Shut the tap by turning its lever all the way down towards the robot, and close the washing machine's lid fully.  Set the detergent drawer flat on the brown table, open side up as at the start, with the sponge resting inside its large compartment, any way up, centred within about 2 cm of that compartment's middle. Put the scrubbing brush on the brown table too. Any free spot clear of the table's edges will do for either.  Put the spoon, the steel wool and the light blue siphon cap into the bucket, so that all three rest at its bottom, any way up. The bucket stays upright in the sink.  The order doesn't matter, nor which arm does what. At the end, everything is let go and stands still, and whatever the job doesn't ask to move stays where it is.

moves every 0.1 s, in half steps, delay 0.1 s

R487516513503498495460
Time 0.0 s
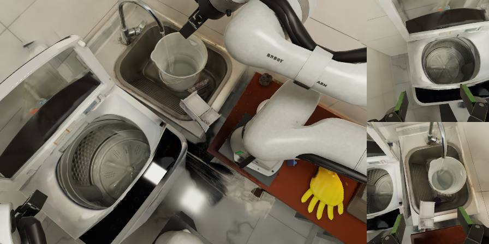C574 R503636362464589529561498580088e610591259 L409635237459587529562503579087e540593161

R474532528508494488460
R452558552512492477460
R439570564514490473460
R434576571515490470460
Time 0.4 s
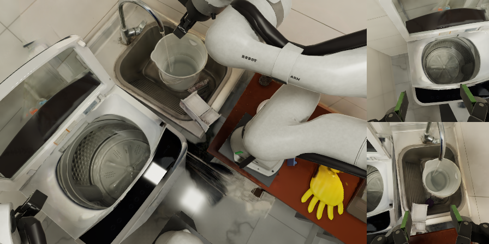C574 R497645369473590533555486582064e601582265 L409635237459587529562503579087e540593161

R435576573516490472460
R438576570517488471460
R437578568517488471460
R439582564516488472468
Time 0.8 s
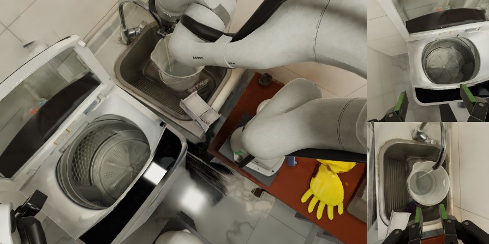C574 R483662383489590542542466584028e576568282 L409635237459587529562503579087e540593161

R436584561517488473477
R440588556518488475486
R441592555520488477495
R446594554520488477500
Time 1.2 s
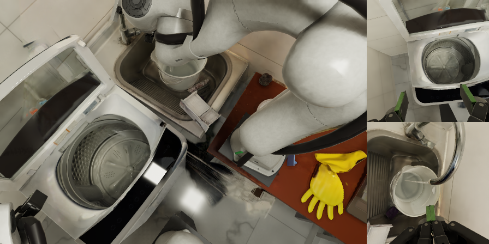C574 R471680394502586551525450583000e553567302 L409635237459587529562503579087e540593161

R446594554521488478500
R446588564522488480500
R449584574523490484500
R454576590524492486500
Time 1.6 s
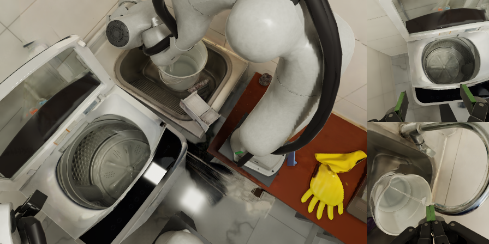C574 R461700406510576564509436576000e535576323 L409635237459587529562503579087e540593161

R458572595523492487500
R462562602524494488500
R465558607524494491500
R468556610525496493500
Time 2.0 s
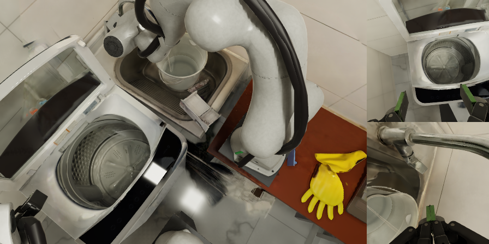C574 R453715426513564576498424564000e520592338 L409635237459587529562503579087e540593161

R468554610524496491500
R469554605522494490500
R469554602520494487500
R478548582514494486500
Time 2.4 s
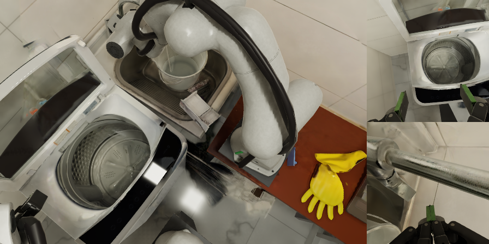C574 R448727448515549586490415551000e510612346 L409635237459587529562503579087e540593161

R482542561509494485500
R489532532502494483500
R495526519497496484500
R498522510496498485500
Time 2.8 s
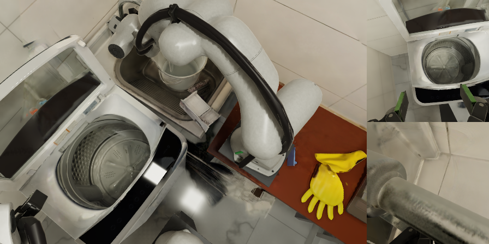C574 R446735459516544589478414546000e506627350 L409635237459587529562503579087e540593161

R499518508497496487500
R501512504498498494500
R501504504
hold
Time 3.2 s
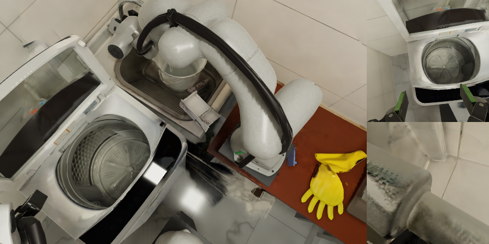C574 R445739460517544588471417547000e506631351 L409635237459587529562503579087e540593161

R501498504
R501498504
R501498504
R501498504
R501498504
R501498504
R501498504
R501498504
R501498504
R501498504
R508506494
R517514483
R522514470
R523510461
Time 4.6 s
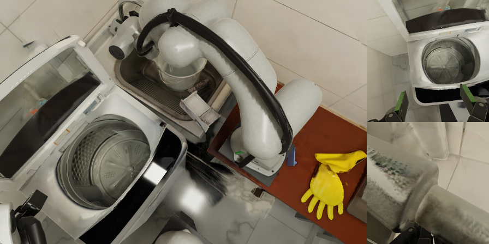C574 R447740458518545588471417548000e506630351 L409635237459587529562503579087e540593161

R517506461
R517510463
R510510477
R508512481
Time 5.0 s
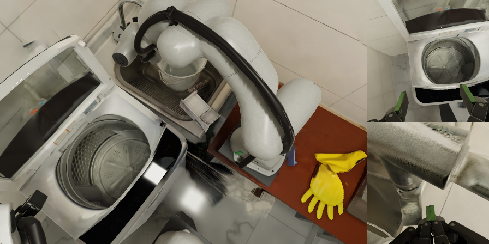C574 R451742451518545588471417548000e505626349 L409635237459587529562503579087e540593161

R506514482
R509516480
R506510485
R503508488
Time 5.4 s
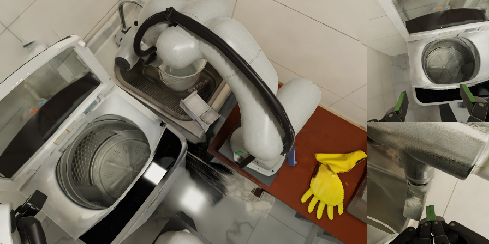C574 R452744449518544588471417548000e505626348 L409635237459587529562503579087e540593161

R503510488
R504512486
R504512486
R503512488
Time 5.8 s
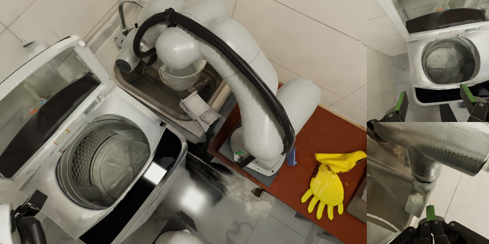C574 R453746447518545588471417548000e504626348 L409635237459587529562503579087e540593161

R501508492
R499508493
R499508493
R499508493
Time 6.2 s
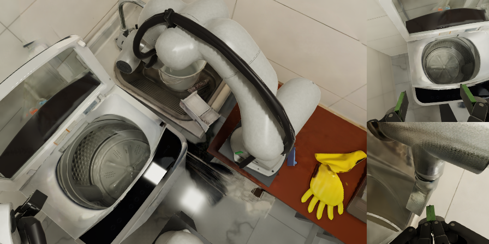C574 R453746447518544588471417547000e504626347 L409635237459587529562503579087e540593161

R499508493
R499508493
R499508493
R499508493
R499508493
R499508493
R499508493
R499508493
R499508493
R504498473493502503500
R511488456488504507500
R518476417476506512540
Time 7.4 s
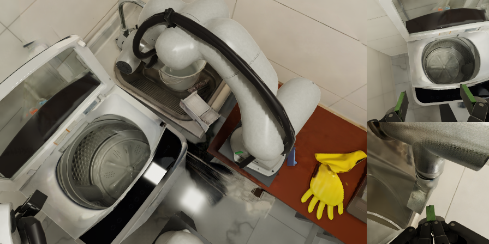C574 R454746444518546587473417549000e505623347 L409635237459587529562503579087e540593161

R526466402474508513540
R531466391470510514540
R531472388470510514535
R531482388471512515526
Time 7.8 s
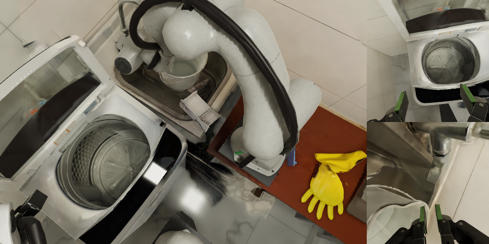C574 R458741423517564575485427566024e511606343 L409635237459587529562503579087e540593161

R532482387471514515518
R538488388471516515509
R542488392471518515500
R554494398470522517500
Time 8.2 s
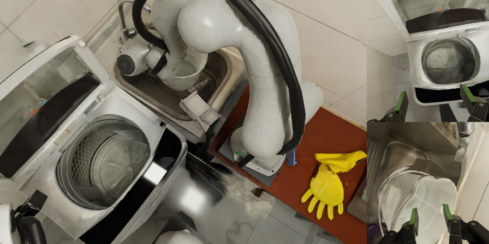C574 R464738399515580557501442581046e520593338 L409635237459587529562503579087e540593161

R559496401468526518500
R565500405467528519500
R565502405467530516500
R566508406467532516500
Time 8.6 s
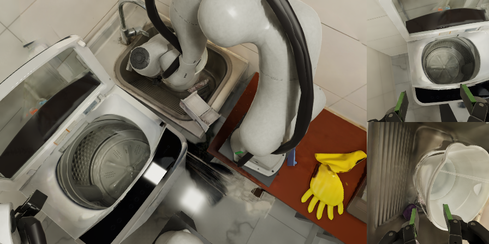C574 R476739378512593534525464590046e529584335 L409635237459587529562503579087e540593161

R564512408468532515500
R567518411467534513500
R567522411469534512500
R562526414470534511500
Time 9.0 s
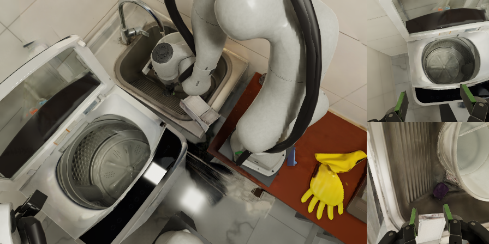C574 R490743359507599508551489585046e537580335 L409635237459587529562503579087e540593161

R562528417472534510500
R547524437477528506500
R535520454481520505500
R514508479491508502500
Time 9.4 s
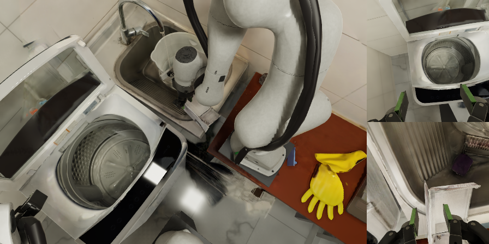C574 R502748344501599489570508571046e542582340 L409635237459587529562503579087e540593161

R504502492
R497496503
hold
hold
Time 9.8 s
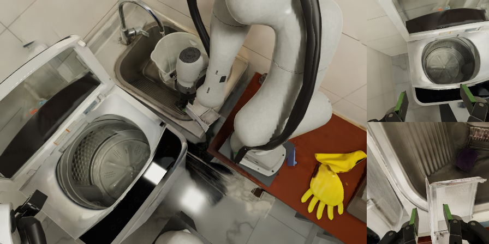C574 R503749342500599486571510569046e543583342 L409635237459587529562503579087e540593161

hold
hold
hold
hold
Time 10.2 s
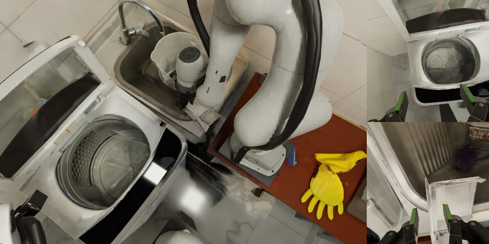C574 R503749342500599486571510570046e543583342 L409635237459587529562503579087e540593161

R515502490496502498500
R528504480495504497500
R526502482
R511508488497500500500
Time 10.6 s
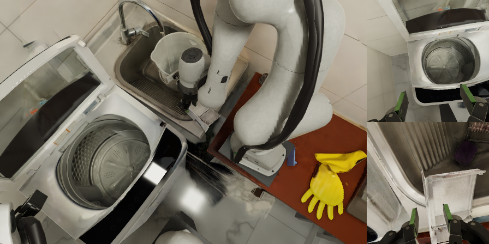C574 R507749339501599483573510568046e544583342 L409635237459587529562503579087e540593161

R505516493
R505520493
R503518495499500498500
R500510497
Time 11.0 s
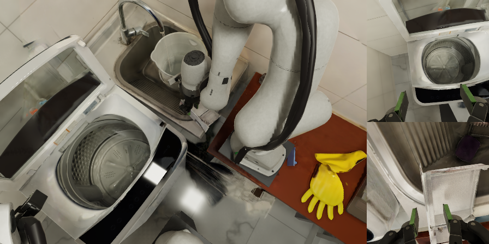C574 R508752337502598482572511568046e542584344 L409635237459587529562503579087e540593161

R500510500
R500514497
R499516496e490518516
R499512498e497514515
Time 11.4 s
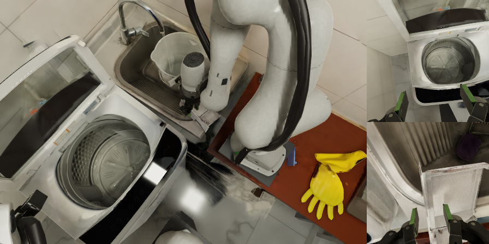C574 R509754336503598482573511568046e540586345 L409635237459587529562503579087e540593161

R501506504
hold
R499500498498500501460
R500500500498500501460
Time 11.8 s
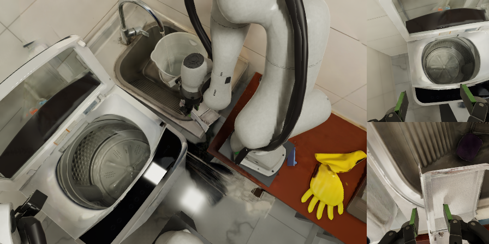C574 R509755337502598482573511568045e540587347 L409635237459587529562503579087e540593161

R500502500500500500460
R499502498500500500466
R496500498500500500475
R501500502500502500484
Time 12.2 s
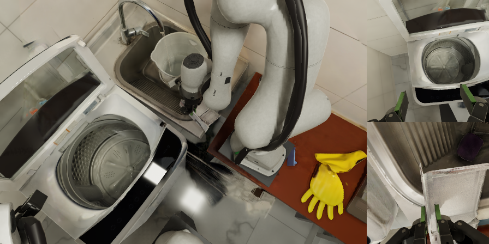C574 R508755336502598482573511568016e540588347 L409635237459587529562503579087e540593161

R504502502500500500486
R502502499500498500486
R502502499499500498486
hold
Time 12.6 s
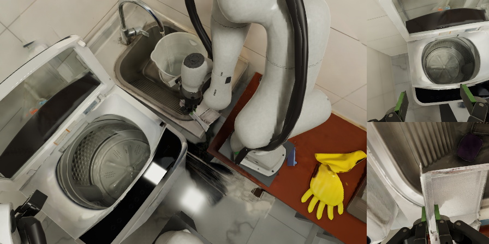C574 R508755337502598482573511568014e540587347 L409635237459587529562503579087e540593161

hold
R513478507503500497490
R527452517505498496490
R544438526506498495490
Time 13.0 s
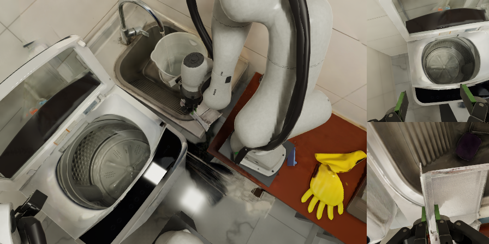C574 R510753338503598482573510568014e543586345 L409635237459587529562503579087e540593161

R554444526507498492490
R574462535504496489490
R594466547503492485490
R613474555502492483490
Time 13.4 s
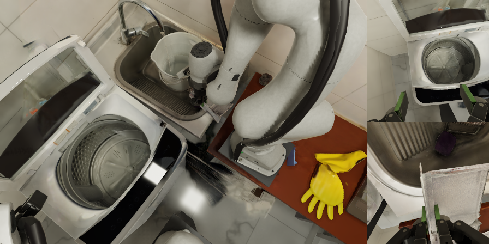C574 R523743345511598486571502570014e554576334 L409635237459587529562503579087e540593161

R611480549500492484490
R609484543497494487490
R618482541496494488490
R621480529494494492490
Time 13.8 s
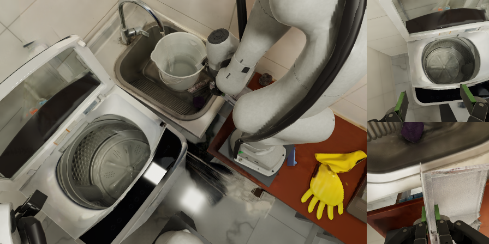C574 R547739355522596486567496574014e561572328 L409635237459587529562503579087e540593161

R620478519492496493490
R619474505490498498490
R620472496488500502490
R618474485487498506490
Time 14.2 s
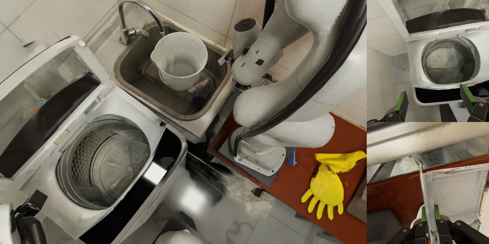C574 R573735358526594480565499576014e567570322 L409635237459587529562503579087e540593161

R619476479488496507490
R614480470492496512490
R612482461494496515490
R608488449500496516490
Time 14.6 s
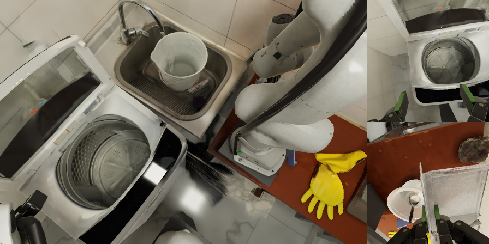C574 R598731352520594472563509577014e572568315 L409635237459587529562503579087e540593161

R607494448504496515490
R605500442510498512490
R605506439514502512490
R596518441517504509490
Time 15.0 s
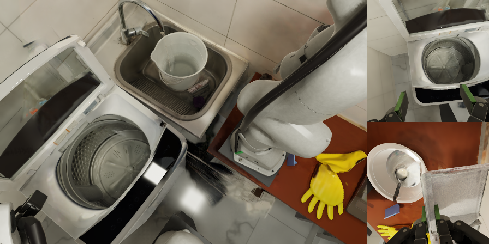C574 R620730340510597476561513578014e580568310 L409635237459587529562503579087e540593161

R591528440519504508490
R568544453514498504490
R553552460507496502490
R530564473500492500490
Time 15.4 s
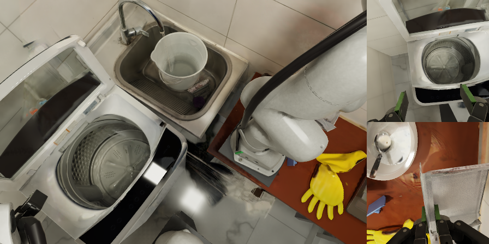C574 R637737328505599486561508579014e593573312 L409635237459587529562503579087e540593161

R525568477499492498490
R515562483497492497490
R512550490497494497490e530554579
R507532497497496497490
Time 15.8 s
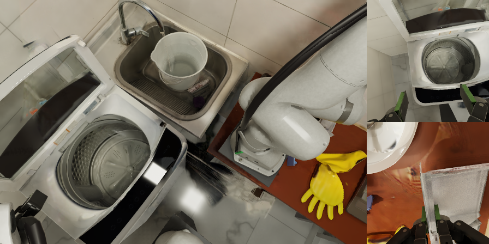C574 R641751322506599484556510582014e606584324 L409635237459587529562503579087e540593161

R505522496
R504508499502498499527
R503500500502500499527
R498498504500500500526
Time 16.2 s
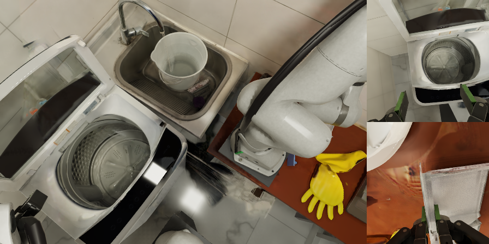C574 R642755321507598483555510583018e609589332 L409635237459587529562503579087e540593161

R497498505501500502518
R498498504503500500510
R500498503
R497500503
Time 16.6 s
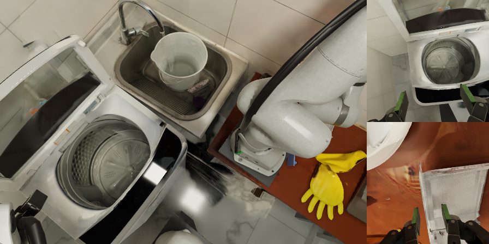C574 R642755321507598484555510583041e609589332 L409635237459587529562503579087e540593161

R498500504
hold
hold
hold
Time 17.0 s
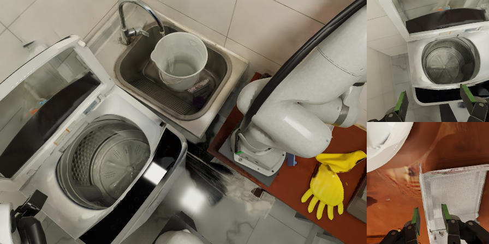C574 R642755322507598484555510583041e608589331 L409635237459587529562503579087e540593161

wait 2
R503476500
R506452501501500502500
R502446493501506504500
R497462484501510504500
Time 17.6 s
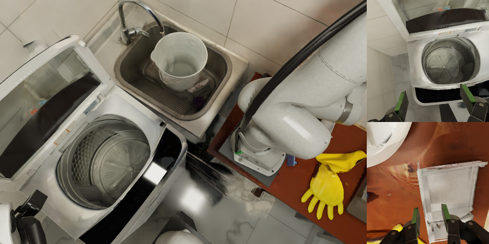C574 R643749322507599484556509583041e606583324 L409635237459587529562503579087e540593161

R488480476501524507490
R482482468501536507490
R473484444500554510491
R465492428499566511500
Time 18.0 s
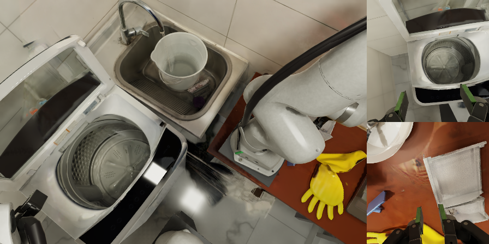C574 R641743315499599484573512568031e603577311 L409635237459587529562503579087e540593161

R458506426495572517500
R460508424495572519500
R457518430495568522500
R456528435496564524500
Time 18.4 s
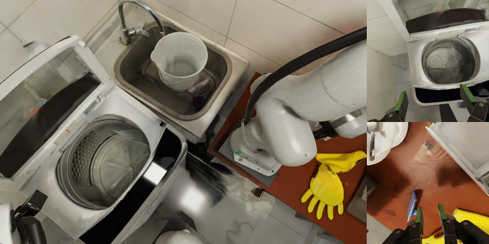C574 R632744298478597486595524520030e604576302 L409635237459587529562503579087e540593161

R465530456496548521500
R475526472498534517500
R487512490499516508500
R496504498
